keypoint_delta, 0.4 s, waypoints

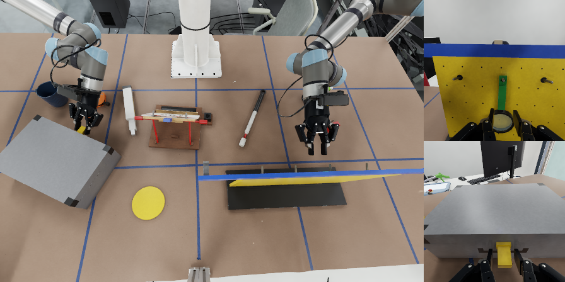R -490 730 369, -31 62 -72, -92 0 39, 45. L 374 586 235, 4 41 -91, -100 0 -5, 40. Camera 804, 4 91 41, 100 -5 0

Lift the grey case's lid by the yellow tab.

R499500501501500499500500498 L500499500504502500495502500
